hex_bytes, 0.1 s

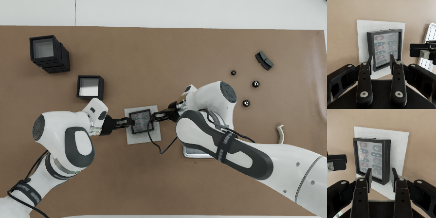R -8 836 85, -60 79 -13, 77 61 16, 34. L -113 830 67, 57 82 9, 81 -58 13, 34. Camera 886, 3 99 15, 100 -3 0

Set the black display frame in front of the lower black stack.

8007F380D8008008009D48017F98067E78057F59CA
